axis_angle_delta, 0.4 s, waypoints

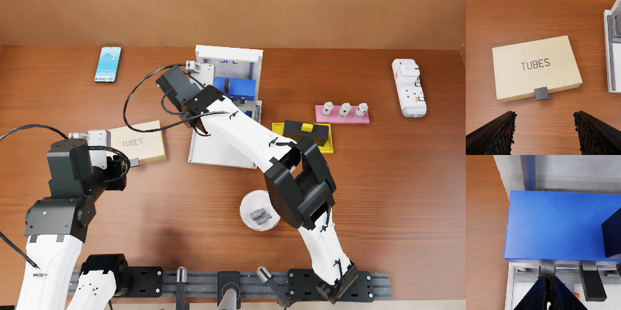R 444 52 161, 68 -9 -73, -8 -100 4, 0. L 249 259 202, 71 1 -70, 2 -100 1, 41. Camera -44 -21 886, 41 1 -91, 1 -100 0

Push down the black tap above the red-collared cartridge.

right position: 0.0 0.1 -3.1; rotation: -0.64 0.77 0.08 3.7
left position: 0.0 0.0 0.0; rotation: -0.28 0.95 -0.13 0.1; gripper: 4.0
